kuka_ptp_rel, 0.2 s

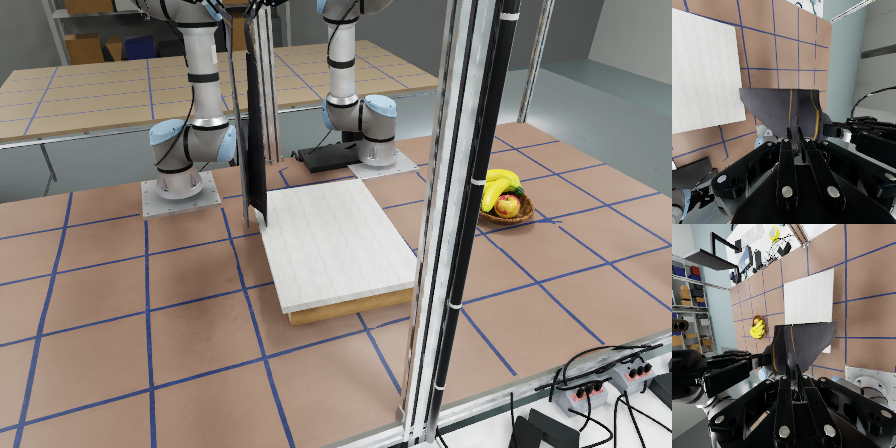R joints 70 -97 52 -33 -57 -20, 362 -206 649, 3 57 -82, -5 -82 -57, 12. L joints -118 -100 -46 -108 59 -30, 369 -131 635, -3 -57 -82, -3 -82 57, 12. Camera 1498 -334 815, -78 28 -55, 34 94 0

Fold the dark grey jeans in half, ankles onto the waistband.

R: PTP_REL {A1 1.12, A2 -0.14, A3 0.52, A4 -1.11, A5 0.21, A6 1.32}
R: GRIP(0.0)
L: PTP_REL {A1 0.75, A2 0.79, A3 -1.03, A4 -0.21, A5 -0.20, A6 0.86}
L: GRIP(0.2)
